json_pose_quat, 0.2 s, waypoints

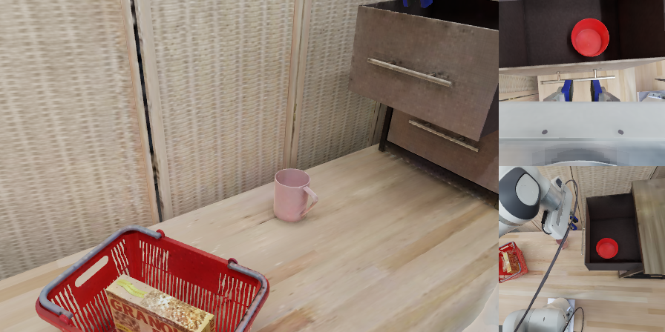R 397 -160 476, -6 -44 -90, -100 7 4, 25. Camera -77 514 566, 72 -47 -51, -55 -84 1
{"arm": {"position": [0.397, -0.160, 0.476], "rotation": [0.178, 0.668, -0.708, 0.142], "gripper": 0.025}}

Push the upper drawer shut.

{"arm": {"position": [0.401, -0.150, 0.449], "rotation": [0.195, 0.674, -0.689, 0.182], "gripper": 0.026}}
